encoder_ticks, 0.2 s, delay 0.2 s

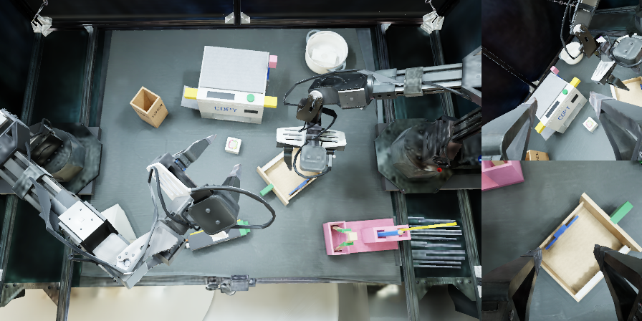R joints -12 0 32 34 67 -111, -46 -160 102, -52 1 -85, 10 99 -5, 55. L joints -37 14 -17 71 93 -56, -88 22 375, 77 -55 -33, -64 -59 -49, 58. Camera -236 -4 906, 25 0 -97, -1 -100 0
1906,2049,2417,2440,2810,783,55,1621,2205,1853,2850,3109,1409,58

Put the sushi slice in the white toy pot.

1913,2134,2304,2374,2784,843,56,1621,2205,1853,2850,3109,1409,59
